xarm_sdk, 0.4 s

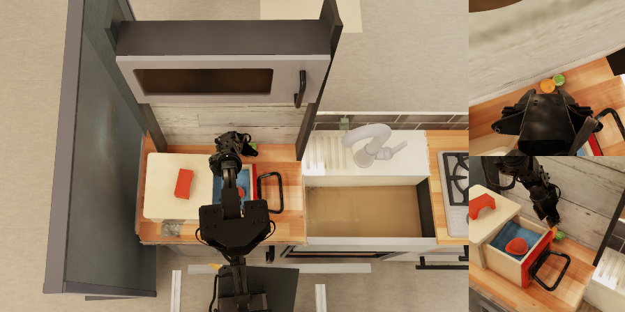R 349 15 71, 37 -12 -92, -33 -94 0, 32. Camera 1 -1 1062, 31 3 -95, 2 -100 -2
arm.set_servo_cartesian([349.3, 15.1, 71.1, -179.7, -23.0, -19.3])
arm.set_gripper_position(523)

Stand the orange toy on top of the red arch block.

arm.set_servo_cartesian([354.7, 13.2, 56.0, -179.8, -22.9, -19.1])
arm.set_gripper_position(514)
